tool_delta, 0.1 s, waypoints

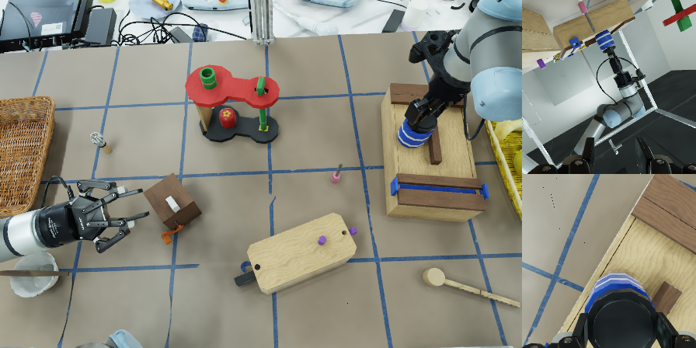R 337 650 424, -1 100 3, 90 0 44, 61. L -246 567 203, 97 -5 24, -24 -46 86, 40. Camera 817, -4 91 41, 100 4 0

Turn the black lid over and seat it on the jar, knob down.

R499500507500501499459 L500500500500500500499
